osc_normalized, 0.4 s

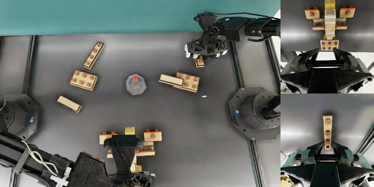R 238 -279 15, -1 0 -100, 6 -100 0, 31. L -204 30 143, 1 4 -100, 1 -100 -4, 55. Camera -120 -7 704, 29 -2 -96, -3 -100 1

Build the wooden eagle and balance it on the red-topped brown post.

[-0.037, 0.014, 0.224, 0.008, 0.001, 0.480, 1.00, 0.000, 0.000, 0.000, 0.000, 0.000, 0.000, -0.83]
